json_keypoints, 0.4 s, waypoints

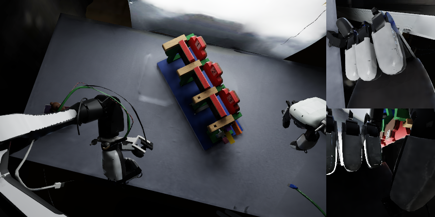R 384 -283 201, -42 46 -78, -89 -39 25, 44, tips 43 108 72, 47 38 78, 26 78 11, 41 75 -2, 54 74 -18. L 191 135 88, 7 -17 -98, -100 -3 -6, 45, tips 38 -106 77, 39 -35 80, 23 -72 15, 36 -75 1, 52 -72 -12. Camera 174 47 985, 24 6 -97, 25 -97 0
{"right": {"points": [435.1, -337.6, 294.7, 412.9, -270.1, 192.8, 355.9, -295.0, 209.0], "thumb": [42.7, 108.1, 72.4], "index": [47.3, 37.6, 78.4], "middle": [25.7, 77.5, 10.6], "ring": [41.0, 74.8, -2.4], "little": [54.0, 73.6, -18.2]}, "left": {"points": [182.3, 155.0, 206.5, 158.1, 133.9, 86.3, 223.0, 136.2, 90.5], "thumb": [38.4, -106.2, 77.1], "index": [39.4, -34.8, 80.1], "middle": [23.4, -72.4, 14.5], "ring": [36.4, -74.7, 0.7], "little": [52.5, -72.3, -11.7]}}

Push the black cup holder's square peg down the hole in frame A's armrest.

{"right": {"points": [435.3, -334.8, 294.8, 415.5, -266.0, 192.3, 353.2, -293.5, 210.0], "thumb": [42.8, 107.5, 72.4], "index": [47.4, 38.4, 78.2], "middle": [25.6, 77.5, 10.5]}, "left": {"points": [136.1, 188.8, 193.5, 107.6, 171.8, 72.6, 179.1, 163.9, 78.4], "thumb": [38.5, -105.7, 77.0], "index": [39.5, -35.4, 80.0]}}
